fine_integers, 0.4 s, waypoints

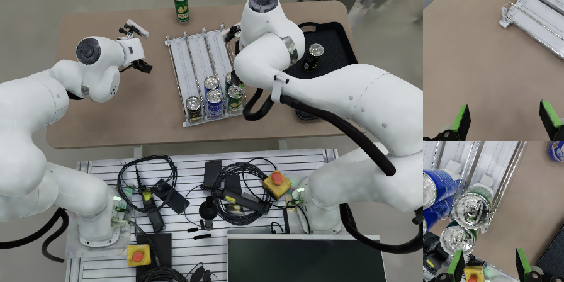R 333 -148 177, 0 0 -100, 57 -82 0, 64. L 475 236 100, 46 -17 -87, -54 -83 -12, 83. Camera -203 -13 1120, 33 0 -94, -5 -100 -1
33296,-14767,17678,-29978,-9303,31,6372,47517,23569,9992,28783,-8992,7925,8301

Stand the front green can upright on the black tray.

30917,-10334,17598,-29695,-10255,63,6432,47518,23570,9993,28783,-8991,7925,8297
